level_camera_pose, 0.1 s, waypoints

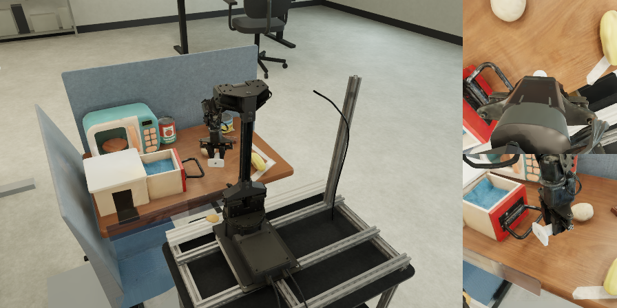R -44 578 817, 0 100 0, 100 0 -9, 18. Camera 652, 0 57 82, 100 0 0
R489644454500600500600500491018

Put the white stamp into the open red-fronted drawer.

R486638453500600500598500478006
